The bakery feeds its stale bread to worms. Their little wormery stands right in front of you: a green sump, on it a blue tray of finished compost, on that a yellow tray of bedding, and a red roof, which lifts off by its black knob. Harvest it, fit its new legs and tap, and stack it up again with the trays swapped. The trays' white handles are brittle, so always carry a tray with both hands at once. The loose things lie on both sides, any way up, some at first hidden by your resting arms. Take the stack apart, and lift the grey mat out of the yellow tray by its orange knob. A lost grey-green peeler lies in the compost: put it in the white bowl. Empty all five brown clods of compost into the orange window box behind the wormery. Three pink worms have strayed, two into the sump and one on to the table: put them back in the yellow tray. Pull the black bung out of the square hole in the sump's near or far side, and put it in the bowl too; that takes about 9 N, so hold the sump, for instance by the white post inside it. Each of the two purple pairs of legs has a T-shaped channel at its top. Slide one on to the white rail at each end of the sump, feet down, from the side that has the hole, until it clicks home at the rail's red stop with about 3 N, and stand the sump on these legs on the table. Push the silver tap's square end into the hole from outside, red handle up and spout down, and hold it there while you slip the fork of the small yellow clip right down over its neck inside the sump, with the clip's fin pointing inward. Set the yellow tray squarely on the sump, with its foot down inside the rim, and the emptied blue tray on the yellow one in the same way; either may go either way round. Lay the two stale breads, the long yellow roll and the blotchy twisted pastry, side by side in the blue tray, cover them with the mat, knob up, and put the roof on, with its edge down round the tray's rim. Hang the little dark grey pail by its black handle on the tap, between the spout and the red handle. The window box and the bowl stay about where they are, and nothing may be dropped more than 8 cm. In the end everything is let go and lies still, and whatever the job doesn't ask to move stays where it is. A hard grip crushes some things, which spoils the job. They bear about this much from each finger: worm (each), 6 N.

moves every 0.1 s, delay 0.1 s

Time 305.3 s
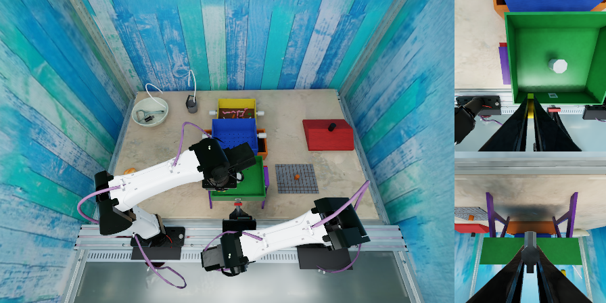C561 R512683295501564577400499501015 L498667313501598518600499500007

R499499506
R499499506
R499499506
R498499504
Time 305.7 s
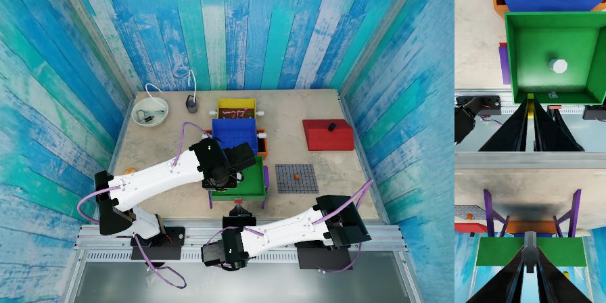C561 R512683297501564577400499501015 L498667313501598518600499500007

R498499503
hold
hold
hold
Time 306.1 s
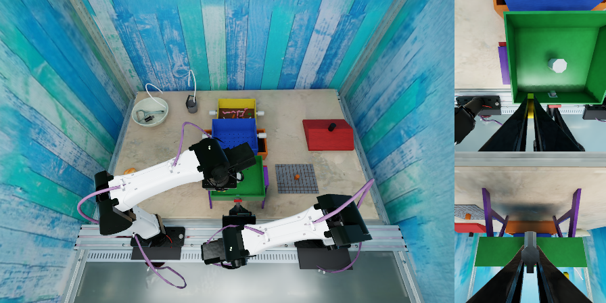C561 R512683297500564577400500501015 L498667313501598518600499500007

hold
L510501501
L520502503
L528503504
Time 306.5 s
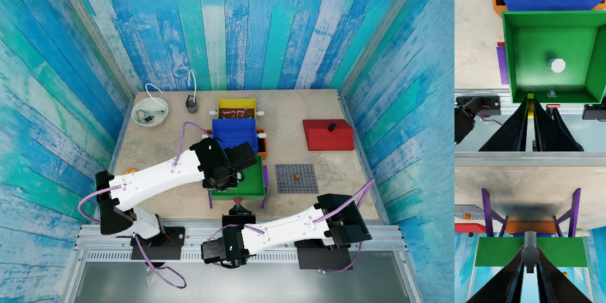C561 R512683297500564577400499501015 L500667313501598518600499500007

L529504503501500501494
L520502502
L516502502
L513502502
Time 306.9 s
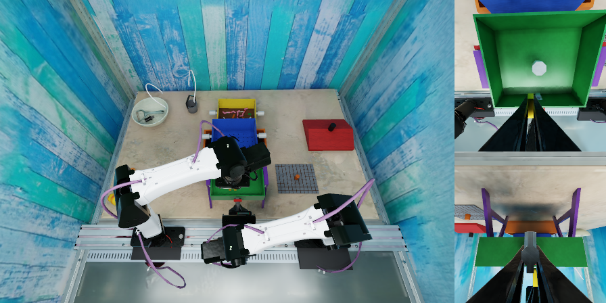C561 R512683297500564577400499501015 L508668314501598518600499499007

L514502502
L509506500
L504508499
L502509499
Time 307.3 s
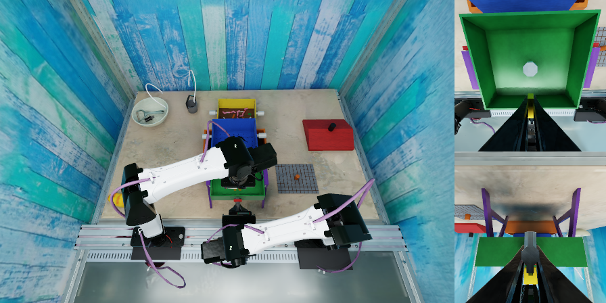C561 R512683297500564577400499501015 L512669314501598518600499499007

L501509499
L500512498
L500514498
L500514497
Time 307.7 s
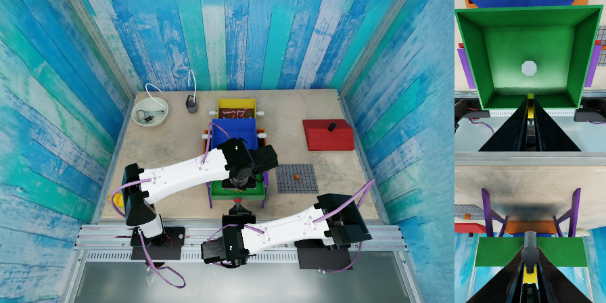C561 R512683297500564577400499501015 L512671313500598517600500499007

L500509499
L500506500
L500504501
L499504501
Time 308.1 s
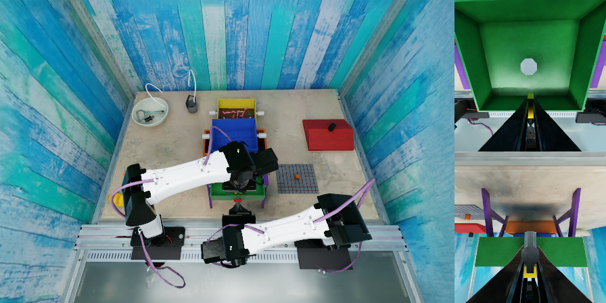C561 R512683297500564577400499501015 L512672313500598517600500499007

L499504501
L498504501
L499502501
hold
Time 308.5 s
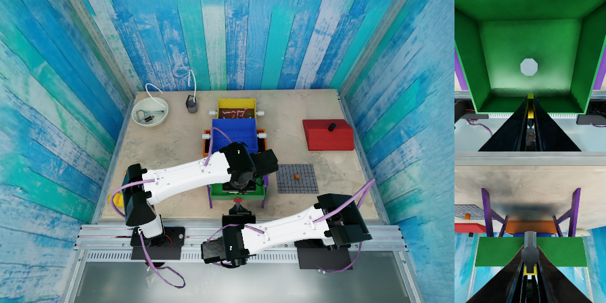C561 R512683297500564577400499501015 L512674312499598518600501500007

L500498501
L499498500
L499498500
L499497499
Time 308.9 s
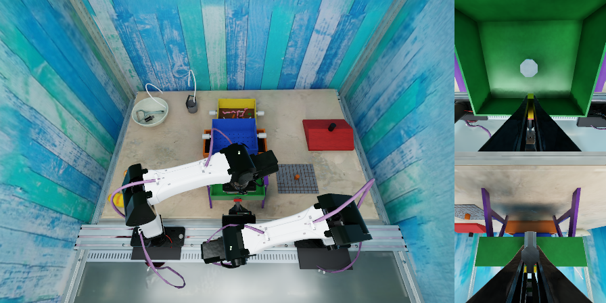C561 R512683297500564577400499501015 L512674313499598519600501500007

L499497499
L500497499
L500499500
hold
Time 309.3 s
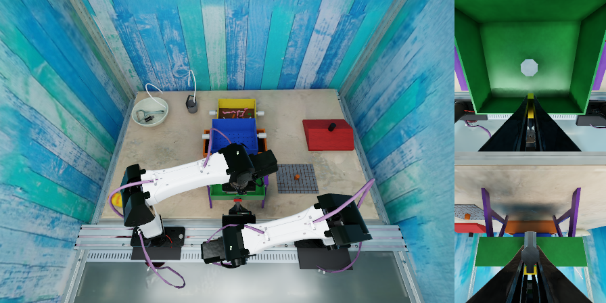C561 R512683297500564577400499501015 L512673313500598519600500500007

hold
L499502499
L499504499
L498506498501500500494
L499506498
L500503499
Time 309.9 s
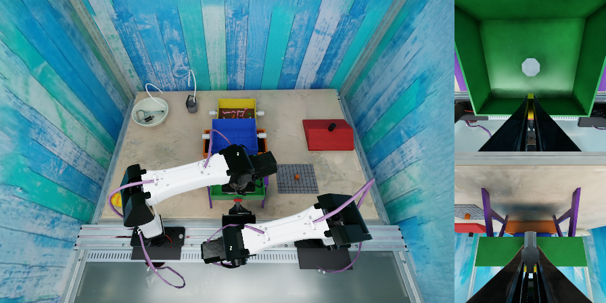C561 R512683297500564577400499501015 L511675312499598519600501500007

L502501500
L502500501
hold
hold
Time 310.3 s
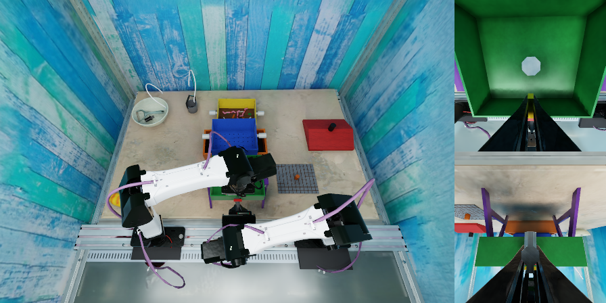C561 R512683297500564577400499501015 L511675312500598520600500500007

hold
hold
L501501500500499499494
hold
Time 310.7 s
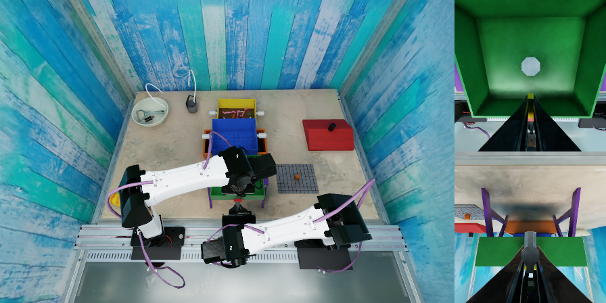C561 R512683297500564577400499501015 L511675312500598520600500500007

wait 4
L500500499
L500500498
L500499497
L499499497
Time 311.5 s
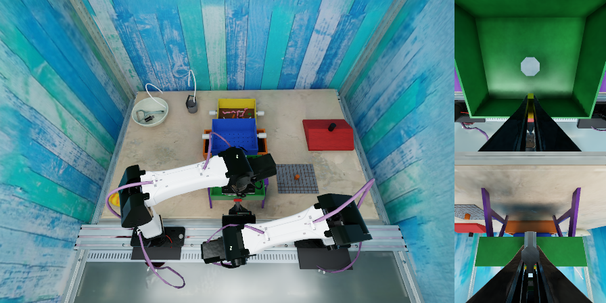C561 R512683297500564577400499501015 L512676312501598520600499501007

L499502498
L499504499
L499507499
L500508500
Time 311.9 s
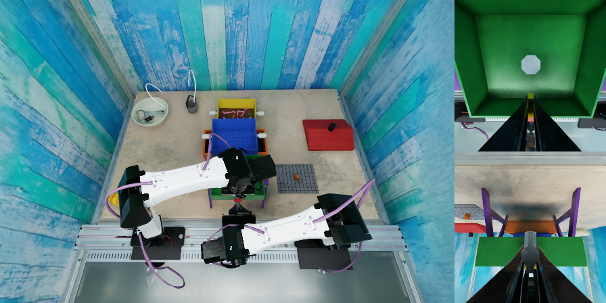C561 R512683297500564577400499501015 L511676311501598520600499501007

L501510501
L501511501
L501509501
L501509502
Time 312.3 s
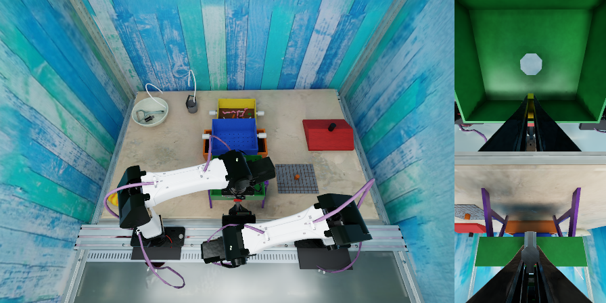C561 R512683297500564577400499501015 L511679311501598520600499501007

L500509502
L500509502
L501506502
L500505501
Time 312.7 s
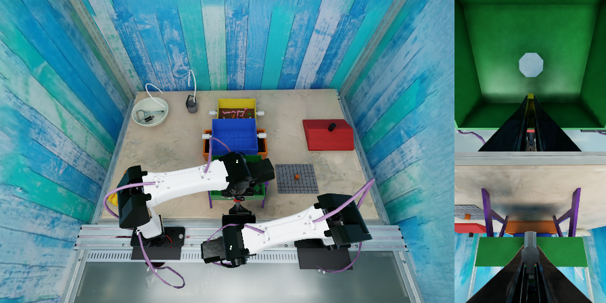C561 R512683297500564577400499501015 L511680311502598520600498501007

L500505501
L500505501
L499505501
L499505501
L499505500
L500504500
L500502500
L500500500
L500500500499501502516
L501500500499501501516
L501500500499501501513
hold
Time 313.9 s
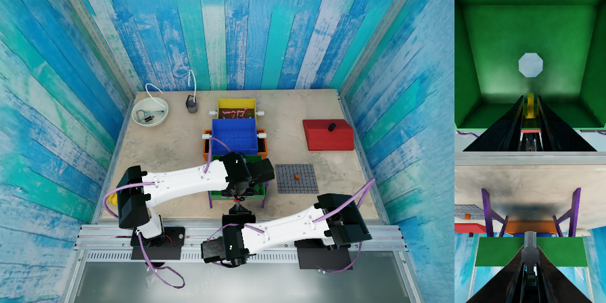C561 R512683298500564577400499501015 L512680311502598521600498501021

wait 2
R500500500501499500522 L501497500
R500500500501499500522 L501494501
R500497495500500500518 L500491501
R501496489 L499488501
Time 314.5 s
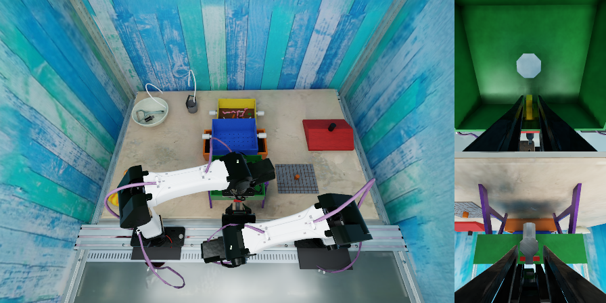C561 R511681298499561579400498501035 L513680312502598521600498500021

R502492481497500499500 L497480502
R502488475497501499500 L495474504
R504487472497501498500 L494470504
R506488473497503497500 L492470504498500503500
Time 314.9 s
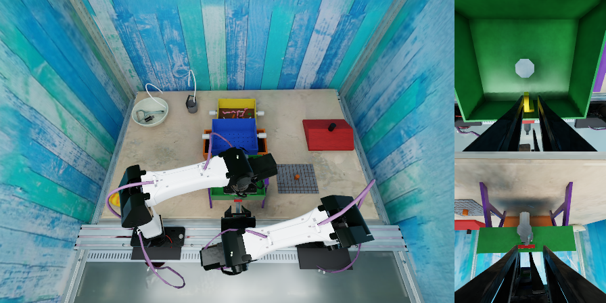C561 R510675293496561579400495498035 L514673313505597522600495500022

R511487491495506499500 L484478513500499505500
R515486508493508502500 L478486523502497506500
R515494511493508501500 L478494520502497507500
R516490519491509505500 L479493525504497506500
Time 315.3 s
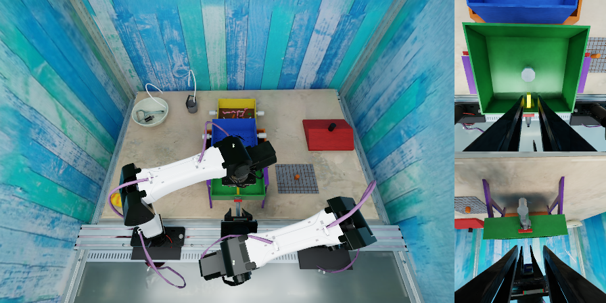C561 R511669293495561579400490501035 L511668319502597522600497504022

R517490523490508507500 L480490530506497506500
R517490529489508508500 L477488538508496505500
R511497519490505506500 L481490530507497505500
R506504519490504507500 L482491529507498505500
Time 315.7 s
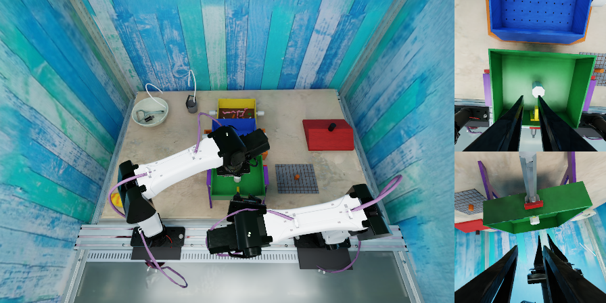C561 R518660304497563577403481512035 L506667328498596527600499509022

R503512522489503508500 L483489532508498505500
R504513530488504511500 L480488540509496504500
R500510523489503511500 L483489533508497504500
R495509522489501513500 L484490533509497504500
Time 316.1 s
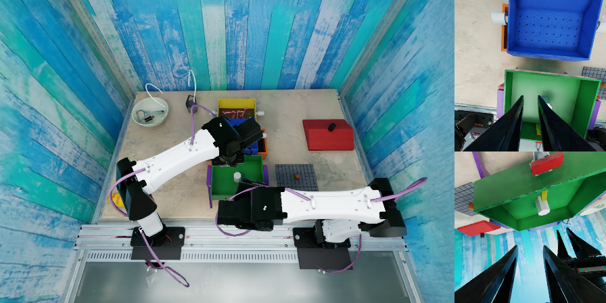C561 R524659315499566575405475521035 L500665337494595532599502513022

R493512524489501514500 L486489536510498503500
R495513531488502516500 L484489544511496503500
R492510524490501515500 L488489538510497502500
R488508524490499516500 L490489539511497501500
